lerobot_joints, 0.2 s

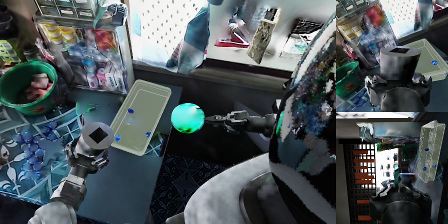R joints -60 7 -31 123 130 -9 -38, 309 -84 225, 47 88 0, 0 0 -100, 11. L joints 101 -73 -57 -122 5 6 44, 422 262 124, 84 -41 -36, -54 -75 -39, 89. Camera -10 168 873, 50 -20 -84, -36 -93 0
{"right_j1.pos": -59.9, "right_j2.pos": 6.6, "right_j3.pos": -31.0, "right_j4.pos": 123.4, "right_j5.pos": 129.5, "right_j6.pos": -8.7, "right_j7.pos": -37.9, "right_grip.pos": 11, "left_j1.pos": 101.1, "left_j2.pos": -73.3, "left_j3.pos": -56.6, "left_j4.pos": -121.9, "left_j5.pos": 5.4, "left_j6.pos": 6.4, "left_j7.pos": 44.0, "left_grip.pos": 88}

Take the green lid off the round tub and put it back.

{"right_j1.pos": -59.9, "right_j2.pos": 6.6, "right_j3.pos": -31.0, "right_j4.pos": 123.4, "right_j5.pos": 129.5, "right_j6.pos": -8.7, "right_j7.pos": -37.9, "right_grip.pos": 0, "left_j1.pos": 102.6, "left_j2.pos": -75.1, "left_j3.pos": -59.1, "left_j4.pos": -117.6, "left_j5.pos": -2.7, "left_j6.pos": 3.7, "left_j7.pos": 47.1, "left_grip.pos": 47}
